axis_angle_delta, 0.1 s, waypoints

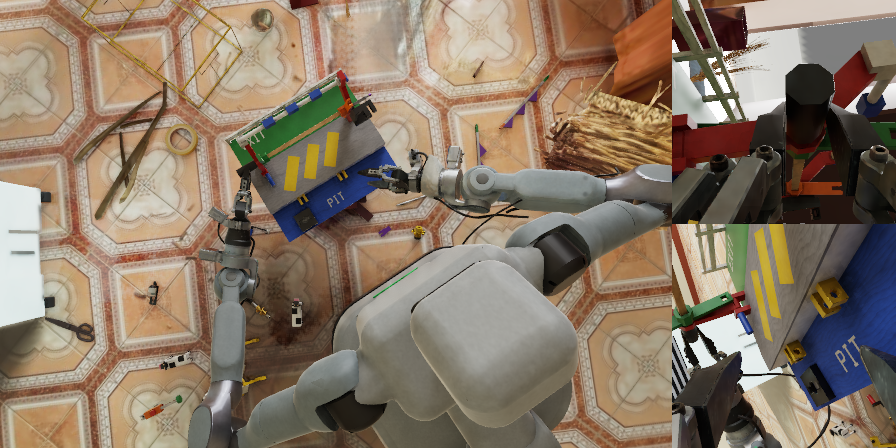R 330 -76 378, 60 65 -47, -45 -22 -87, 70. L 509 168 417, 74 -66 11, -14 0 99, 22. Camera 223 91 1533, 4 -3 -100, -56 -83 0

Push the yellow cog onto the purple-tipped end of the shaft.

right position: -2.4 -1.0 -1.7; rotation: -0.51 0.81 0.29 5.1; gripper: 7.0
left position: 0.0 0.0 0.0; rotation: -0.66 -0.60 -0.46 0.1; gripper: 0.0
